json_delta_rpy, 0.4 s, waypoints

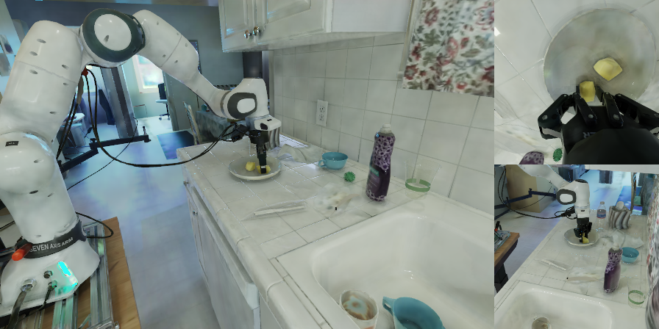R 676 36 236, 6 -4 -100, 54 84 -1, 44. Camera 165 -692 630, 47 79 -39, 84 -53 -6

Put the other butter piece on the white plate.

{"arm": {"position": {"x": -1.0, "y": 0.3, "z": 44.3}}}
